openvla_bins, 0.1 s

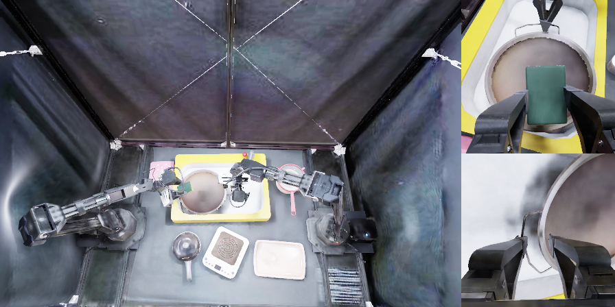R -11 154 1227, -30 50 81, -95 -6 -32, 26. L -198 151 1133, 75 7 66, 30 85 -43, 34. Camera 1241, 2 -44 -90

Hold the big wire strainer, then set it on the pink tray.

127 129 126 128 127 127 109 128 128 128 128 128 128 0
